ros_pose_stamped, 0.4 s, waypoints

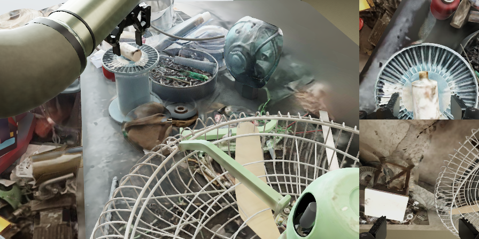R 368 -356 408, 46 1 -89, -3 100 0, 88. L 669 772 206, 0 0 -100, 100 -1 0, 65. Camera 147 -3 745, 51 57 -65, 74 -67 0
right_pose: {position: {x: 0.3678, y: -0.3557, z: 0.4082}, orientation: {x: -0.013, y: 0.971, z: 0.001, w: 0.238}}
right_gripper: {position: 0.0876}
left_pose: {position: {x: 0.6686, y: 0.7723, z: 0.2062}, orientation: {x: -0.710, y: -0.704, z: 0.002, w: 0.000}}
left_gripper: {position: 0.0653}

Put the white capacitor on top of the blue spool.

left_pose: {position: {x: 0.6539, y: 0.7618, z: 0.2813}, orientation: {x: -0.710, y: -0.704, z: 0.002, w: 0.003}}
left_gripper: {position: 0.0872}
